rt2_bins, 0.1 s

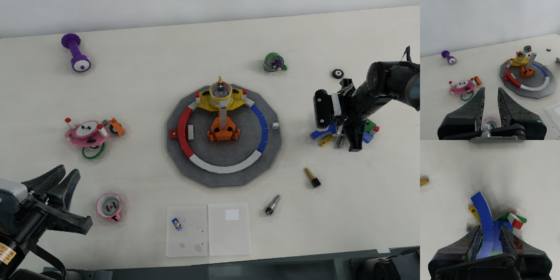R 334 -291 46, 13 6 -99, 99 -6 12, 32. L 173 245 236, 87 -28 -41, -32 -95 -2, 22. Camera 2 0 695, 43 2 -90, -4 -100 -4

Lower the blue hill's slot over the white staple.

0 128 128 128 128 128 128 176 128 128 128 128 128 128 197
